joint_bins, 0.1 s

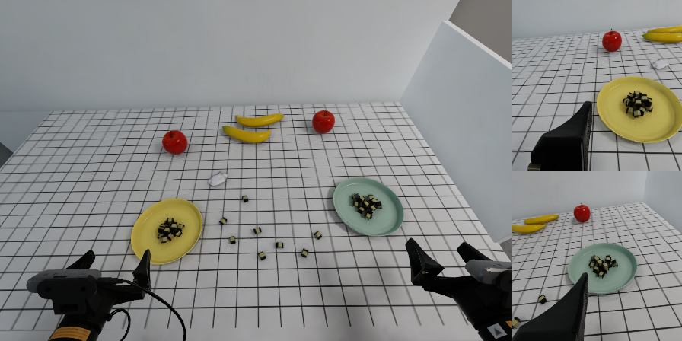R joints -3 3 1 9 19 0, 185 -294 151, 95 2 -30, -2 -99 -14, 100. L joints 4 1 1 1 24 6, 178 312 136, 94 7 -33, 4 -99 -9, 100. Camera 28 33 583, 63 2 -78, 0 -100 -3

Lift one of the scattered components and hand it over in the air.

130 133 125 128 128 128 153 127 133 124 128 130 123 153
